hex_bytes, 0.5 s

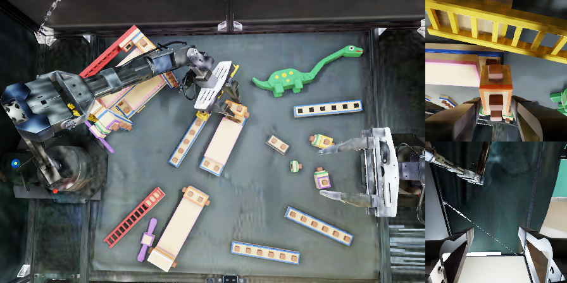R 167 501 -2, -98 -20 -1, 1 0 -100, 60. L 17 792 177, 50 76 -42, 43 19 88, 31. Camera 862, -6 99 10, 100 6 0

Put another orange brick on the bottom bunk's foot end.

80080080080080080000081C7BF816800800800FFF
